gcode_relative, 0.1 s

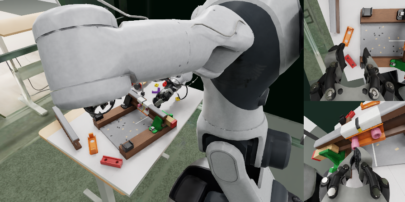R 300 -2 90, 10 96 -27, 84 -23 -49, 0. L 392 286 216, 48 -13 -87, -25 -97 0, 37. Camera -114 660 698, 44 -67 -60, -83 -55 0

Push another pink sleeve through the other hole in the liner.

T1 G91 G1 X0.9 Y3.8 Z0.2
T2 G91 G1 X0.0 Y0.0 Z0.0 A0.0 B0.0 C0.0 S37.2
